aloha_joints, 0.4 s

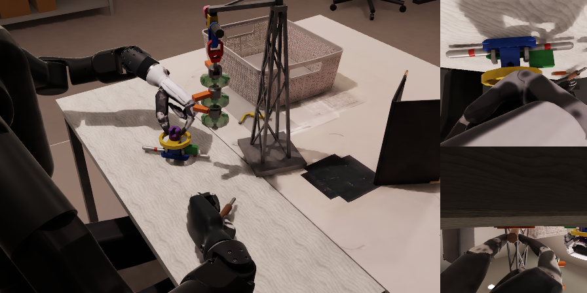R joints -22 -55 46 6 -120 7 -58, 371 -175 28, 79 49 -37, -53 85 1, 13, tips 6 98 169, 9 137 177, -12 101 122, -23 102 121, -37 101 123. L joints -38 37 -32 5 0 -11 -45, 392 88 70, -58 -64 -50, 71 -70 7, 25, tips 29 108 163, 31 158 167, 30 111 106, 50 114 101, 65 118 97. Camera 47 -779 683, 39 72 -58, 88 -48 -1
[-0.672, 0.639, -0.562, 0.083, 0.002, -0.185, -0.781, 0.27, 0.029, 0.108, 0.163, 0.031, 0.158, 0.167, 0.030, 0.111, 0.106, 0.050, 0.114, 0.101, 0.065, 0.118, 0.097, -0.391, -0.962, 0.808, 0.100, -2.100, 0.124, -1.013, 0.14, 0.006, 0.098, 0.169, 0.009, 0.137, 0.177, -0.012, 0.101, 0.122, -0.023, 0.102, 0.121, -0.037, 0.101, 0.123]

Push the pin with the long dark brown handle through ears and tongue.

[-0.672, 0.639, -0.562, 0.083, 0.002, -0.185, -0.781, 0.10, 0.029, 0.108, 0.163, 0.031, 0.158, 0.167, 0.030, 0.111, 0.106, 0.050, 0.114, 0.101, 0.065, 0.118, 0.097, -0.399, -0.905, 0.849, -0.030, -2.176, 0.085, -0.907, 0.01, 0.006, 0.098, 0.169, 0.009, 0.137, 0.177, -0.012, 0.101, 0.122, -0.023, 0.102, 0.121, -0.037, 0.101, 0.123]
